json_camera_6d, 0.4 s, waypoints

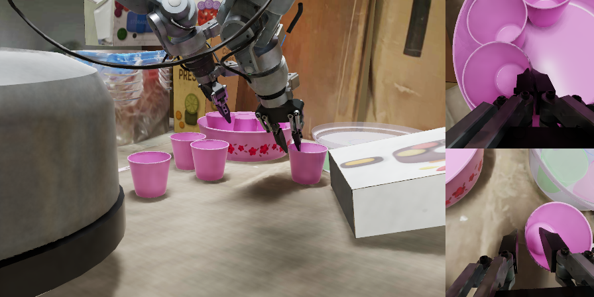R 142 0 867, 34 73 59, 87 -1 -49, 27. L 14 -72 1072, 39 74 55, 45 37 -81, 2. Camera 291, 1 -96 -26
{"right": {"position": [0.142, 0.000, 0.867], "rotation": [0.351, -0.687, 0.636, 0.871, -0.011, -0.492], "gripper": 0.027}, "left": {"position": [0.014, -0.072, 1.072], "rotation": [0.808, -0.560, 0.185, 0.445, 0.373, -0.814], "gripper": 0.002}}

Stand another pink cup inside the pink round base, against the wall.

{"right": {"position": [0.141, 0.001, 0.867], "rotation": [0.350, -0.686, 0.637, 0.872, -0.010, -0.490], "gripper": 0.028}, "left": {"position": [0.013, -0.060, 1.076], "rotation": [0.806, -0.565, 0.175, 0.439, 0.373, -0.817], "gripper": 0.000}}
